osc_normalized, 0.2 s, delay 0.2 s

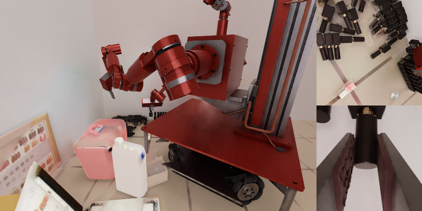R 592 -250 117, 51 -51 -70, 71 71 0, 15. L 610 80 340, 27 -43 -86, 7 -88 47, 94. Camera -204 735 611, 55 -76 -34, -81 -59 0

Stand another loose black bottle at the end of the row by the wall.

[-0.013, -0.007, -0.061, 0.000, 0.002, -0.002, 1.00, 0.000, 0.000, 0.000, 0.000, 0.000, 0.000, -1.00]
